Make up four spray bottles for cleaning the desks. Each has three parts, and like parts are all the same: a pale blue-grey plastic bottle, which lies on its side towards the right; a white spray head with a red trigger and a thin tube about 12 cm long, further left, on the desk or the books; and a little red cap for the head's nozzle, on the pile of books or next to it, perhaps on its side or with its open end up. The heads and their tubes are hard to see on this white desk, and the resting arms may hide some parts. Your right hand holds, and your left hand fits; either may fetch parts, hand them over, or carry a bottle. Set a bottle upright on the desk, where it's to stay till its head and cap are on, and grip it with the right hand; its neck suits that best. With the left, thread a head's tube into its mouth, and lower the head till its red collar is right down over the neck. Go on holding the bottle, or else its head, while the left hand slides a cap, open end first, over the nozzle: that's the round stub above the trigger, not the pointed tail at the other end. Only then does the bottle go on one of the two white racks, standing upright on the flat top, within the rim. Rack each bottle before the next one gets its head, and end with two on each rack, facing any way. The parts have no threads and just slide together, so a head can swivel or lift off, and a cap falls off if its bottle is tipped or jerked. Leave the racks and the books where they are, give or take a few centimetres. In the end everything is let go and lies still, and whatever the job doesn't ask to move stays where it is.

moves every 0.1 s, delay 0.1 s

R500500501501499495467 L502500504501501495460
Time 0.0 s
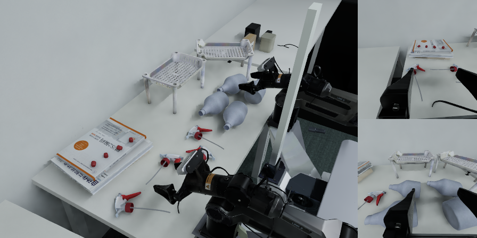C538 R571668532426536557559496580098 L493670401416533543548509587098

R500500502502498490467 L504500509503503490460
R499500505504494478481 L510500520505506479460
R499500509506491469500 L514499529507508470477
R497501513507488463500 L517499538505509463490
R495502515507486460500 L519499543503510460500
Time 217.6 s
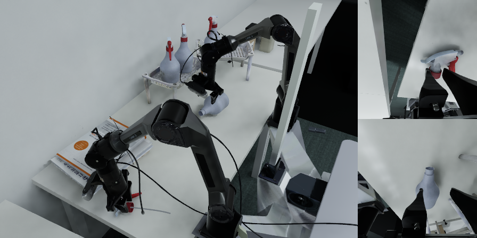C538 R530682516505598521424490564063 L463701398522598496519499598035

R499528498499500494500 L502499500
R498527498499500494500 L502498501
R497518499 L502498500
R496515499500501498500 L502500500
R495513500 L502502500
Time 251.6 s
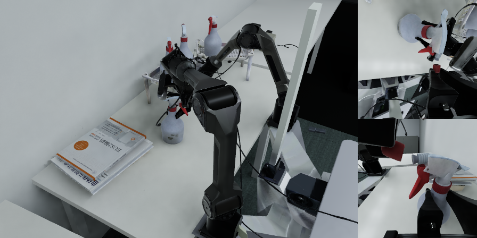C538 R496677484446529421417499556035 L514655479526587543512453588014

R501503500 L494503502
R501503500 L493503503
R501503500 L492503503
R501503500 L491503504
R501503500 L491503505
R501503500 L492505505
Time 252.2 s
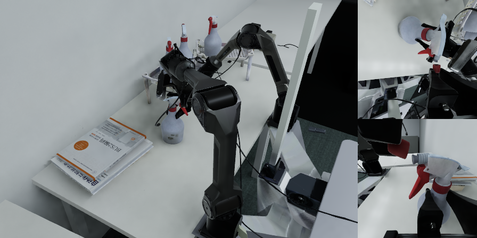C538 R496677484446529421417499556035 L513655480525586543511453588014

R501503500 L494507504500500503500
R501503500 L494508503501500505500
R501503500 L494509503502500508500
R501503500 L495511503503500511500
R501503500 L495508503505500515500
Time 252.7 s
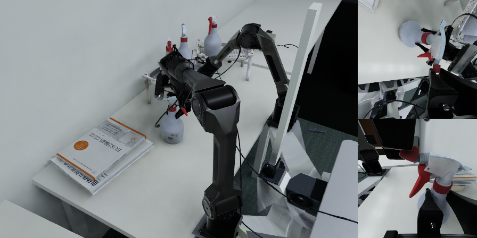C538 R496677484446529421417499556035 L511656480522587545511452587015

R501503500 L495507503506500518500
R501503500 L494504504507499519500
R501503500 L494502504507499519500
R501503500 L493501505506499517500
R501503500 L492501505506499515500
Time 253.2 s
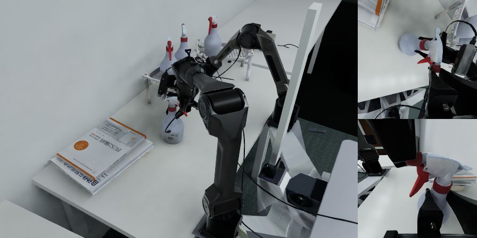C538 R496677484446529421417499556035 L510658480502586551523450584015

R501503500 L494500504504500510500
R501503500 L496500504503500506500
R501503500 L498500503501500503500
R501503500 L499501502
R501503500 L499501502
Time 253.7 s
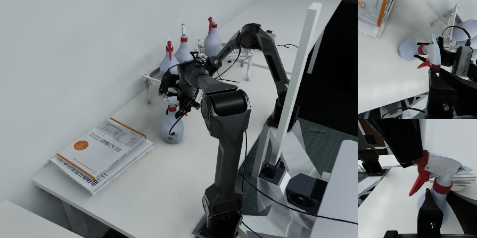C538 R496677484446529421417499556035 L508658481494584554527450582015

R501503500 L499501502
R501503500 L499501502
R501503500
R501503500
R501503500
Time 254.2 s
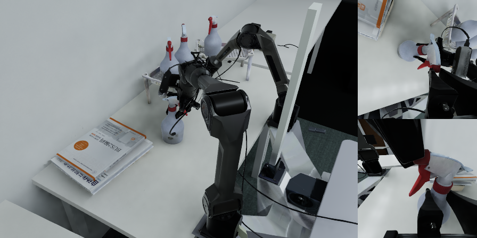C538 R496677484446529421417499556035 L508658482493584554528450582015

R501503500
R501503500 L500501499501502502500
R501503500 L501501498502504504500
R501503500 L501502497503505506500
R501503500 L501502497503507507500
R501503500 L501502497503507507500
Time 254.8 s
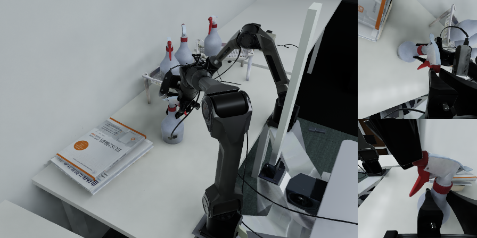C538 R496677484446529421417499556035 L508659481491582557532448579015

R501503500 L502502497503507507500
R501503500 L502502498502505505514
R501503500 L501501499500503502513
R501503500 L501501499500502501508
R501503500
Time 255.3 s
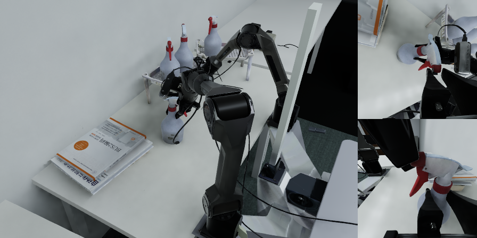C538 R496677484446529421417499556035 L508659480490579560540448576027

R501503500
R501503500
R501503500 L500495498
R501503500 L500492496
R501503500 L501490493
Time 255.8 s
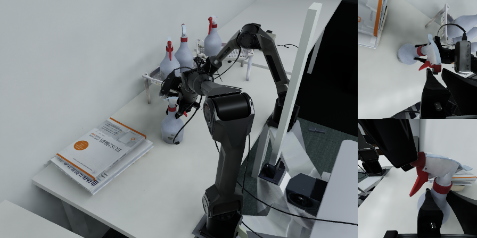C538 R496677484446529421417499556035 L508659480489579560542449575027

R501503500 L503489491
R501503500 L504491490
R501503500 L505493491
R501503500 L505494492
R501503500 L505497491
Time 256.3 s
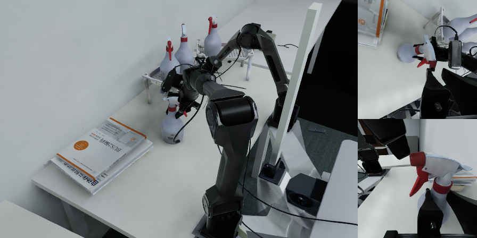C538 R496677484446529421417499556035 L509654477490578561543448574027

R501503500 L504499492
R501503500 L504501494
R501503500 L503502496
R501503500 L503502497
R501503500 L503502497
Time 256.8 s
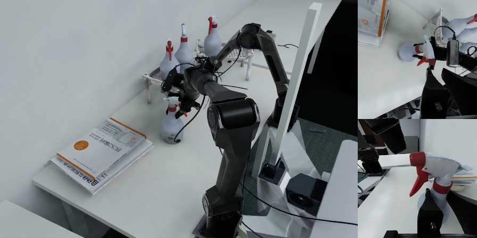C538 R496677484446529421417499556035 L510653476489578561542448574027

R501503500 L503502497
R501503500 L502502498
R501503500
R501503500
R501503500
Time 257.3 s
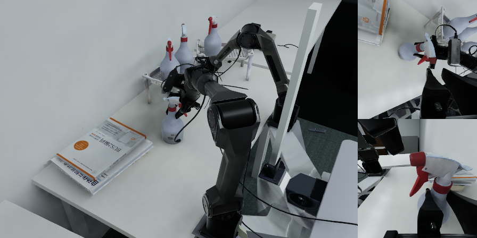C538 R496677484446529421417499556035 L510654475490579560542448575027

R501503500 L503498496
R501503500 L505495493
R501502500 L508491480498499498533
R501501500 L510489470497499496533
R501493500 L509490457496500493518
R502486501 L507492450496500491500
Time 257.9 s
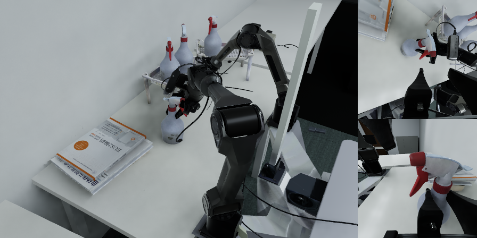C538 R496677484446529421417499556035 L513651468491580559540449576059

R507469506501502500490 L505495456496500491500
R512452510501504501490 L505497466497501492500
R523437521499508502490 L503499482498501495500
R530426527498511504490 L502500492
R538428538497516504490 L500500499
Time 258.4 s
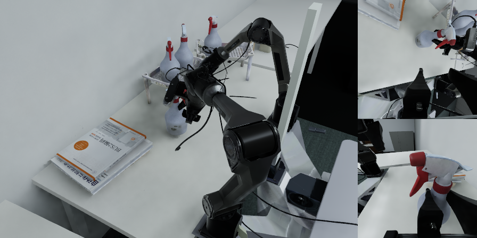C538 R500668490441535427422499563035 L516648453499584555535449578060

R542435544497519504490
R543446549498522504490
R542453551498524504490
R540460551499526504490
R537464551499527504490
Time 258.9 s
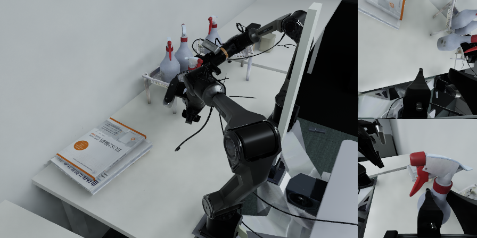C538 R515649513419534452448498585035 L516648453500583555535448578060

R534468550500527504490
R533471549500527504490
R532473549500527504490
R532474549500528504490
R533474549500528504490
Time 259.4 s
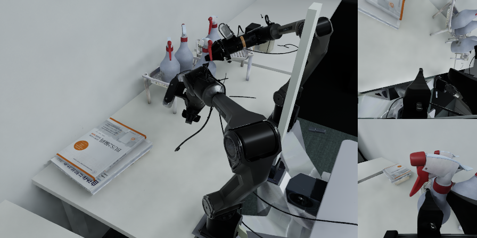C538 R529642538406534491490497599035 L516648453500583555535448578060

R534474550501528504490
R535474550501527504490
R537474551502527504490
R538473552503526504490
R538471552503526504490
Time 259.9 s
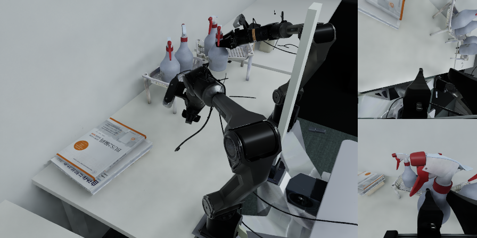C538 R544638563412534532533498594035 L516648453500583555535448578060

R536471548504523504490
R534473546503521504490
R529476541503517504490
R525478538502514504490
R521479533502511504490
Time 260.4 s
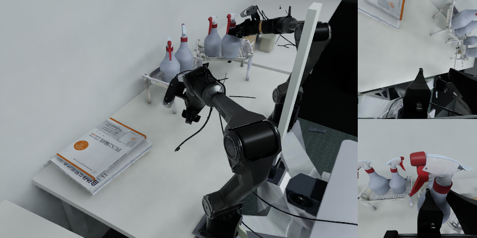C538 R560634585427534560562495578035 L516648453500583555535448578060

R518480531503510504490
R514482529503508504490
R512483529503506504490
R508485530504504503490
R506486531504502503490
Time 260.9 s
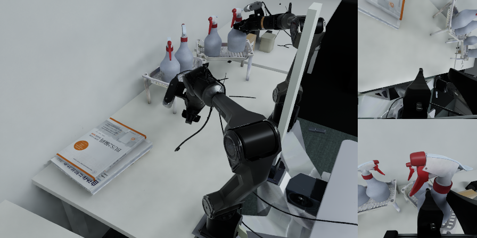C538 R568634600438535570574496567035 L516648453500583555535448578060

R502490530505501504490
R500493529505500504490
R497499522505499504490
R496502516505499504490
R495505507505498504490
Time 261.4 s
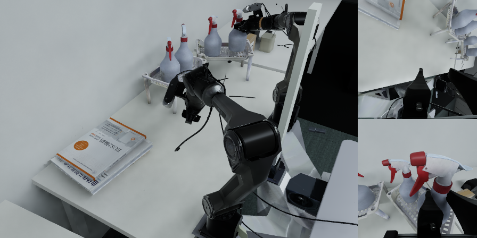C538 R571641613441535573577496564035 L516648453500583555535448578060

R495507501505498504490
R494505497504497504490
R493500496505497505490
R492494496504497505490
R493495496503497504490
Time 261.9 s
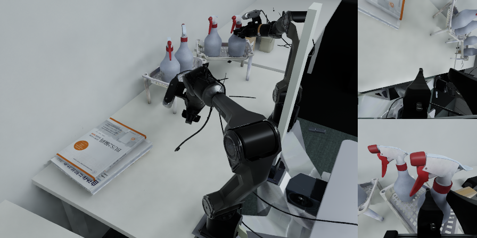C538 R572648615442533574578495563035 L516648453500583555535448578060

R493495496502497504490
R493494495502497503490
R494494495501497503490
R494495495501497503490
R494494495501497503490
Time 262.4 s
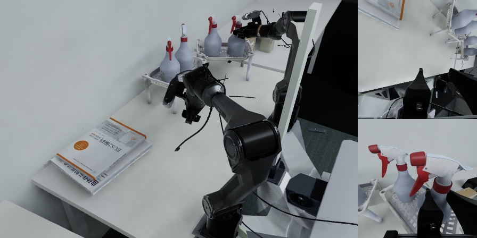C538 R571648615441532575577495563035 L516648453500583555535448578060

R494495496501497503490
R495495497501498502490
R496495498
R497495499
R498495500
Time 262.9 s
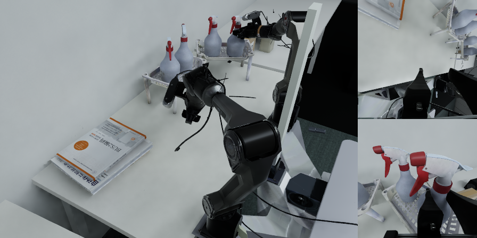C538 R570648614439531573576496565035 L516648453500583555535448578060

R499496500
R499496500
R499496500
R499496500
R500496500
R500497500
R500497500
R500497500
R500497500
R500498500
R500498500
hold
R500500500
R500503500
R500503500
R500503500
R500503500
R500503500
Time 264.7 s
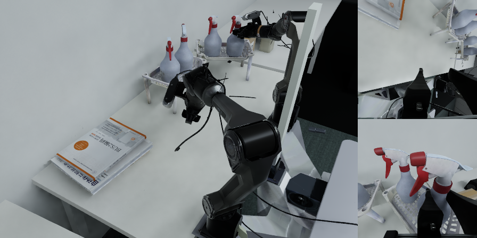C538 R570647614439530574576496564035 L516648453500583555535448578060

R500503500
R500502500
R500502501
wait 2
R500503500
R500504500
R500503500
R500503500
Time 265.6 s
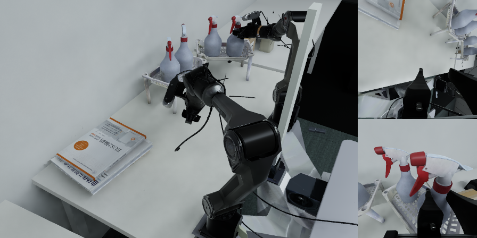C538 R570648614439530574576496565035 L516648453500583555535448578060

R500503500
R500503500
R501503500
R500502500
R500502500
R501502500
hold
hold
R500502500
R500503500
R500502500
R500502500
R500502500
R501502500
R501502500
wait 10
R500501500499500500514
hold
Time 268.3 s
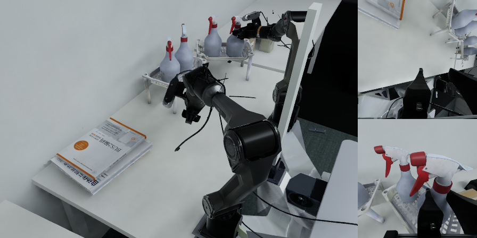C538 R570648614439529574576496565035 L516648453500583555535448578060

hold
R500497500501500500492
R500495500501500500493
R500495500
R500496500501500500510
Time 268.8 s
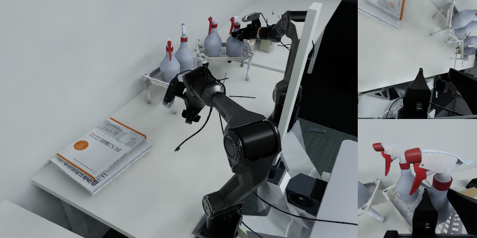C538 R570650614439530573576497565044 L516648453500583555535448578060

R500496500501500500511
R501496501501500500506
R500496501
R500496501
R500496501
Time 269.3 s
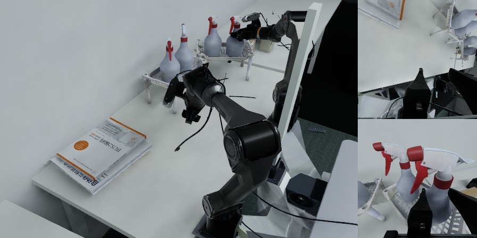C538 R570650614439531573576497565053 L516648453500583555535448578060

R500496501
R500496501
R500497500
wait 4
R504499497
R507498493
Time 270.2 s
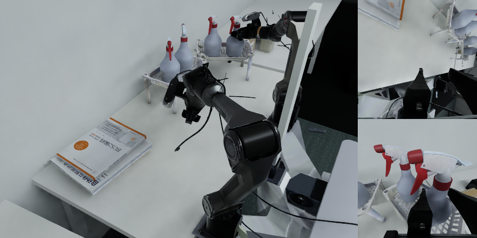C538 R570649614439530573576497565053 L516648453500583555535448578060

R515497483
R520497474501500501500
R523496468502499502500
R522496468503498503500
R519496471503498503500
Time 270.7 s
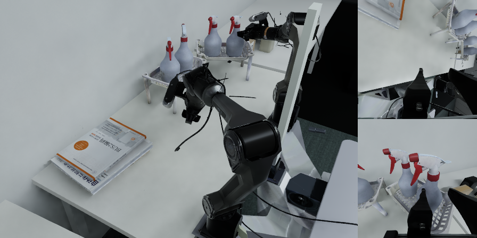C538 R579646605440527575577497563053 L516648453500583555535448578060

R514497477502498502500
R511498480502498502500
R509499483501498502500
R507500485
R505500487
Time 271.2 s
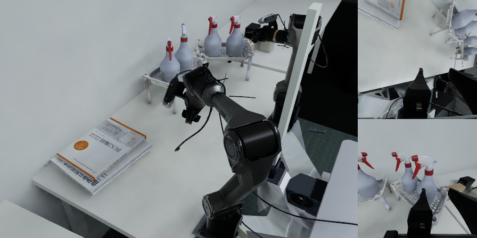C538 R584644599439523576577496564053 L516648453500583555535448578060

R504501488500498501500
R504501489500498502500
R504501490
R503501491
R501502492500499502500
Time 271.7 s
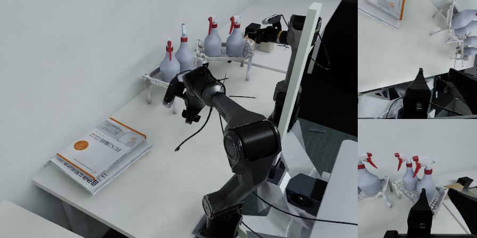C538 R587643596438522575577496564053 L516648453500583555535448578060

R500502493
R500502495
R500501496
R499502497
R499502497
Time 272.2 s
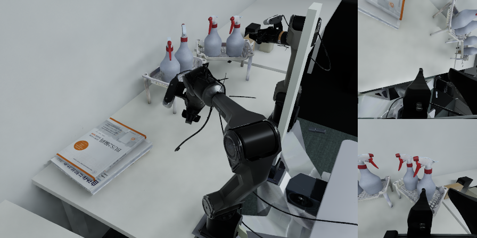C538 R588642594438521576577496564053 L516648453500583555535448578060

R499502497
R499502497
R499502498
R499502499
hold
hold
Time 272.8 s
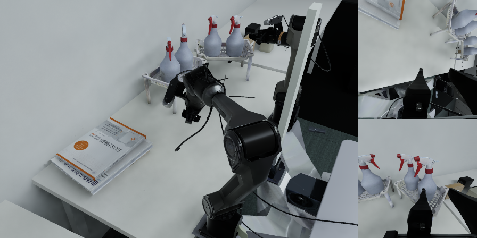C538 R587643594437521575576497565053 L516648453500583555535448578060

hold
hold
hold
hold
hold
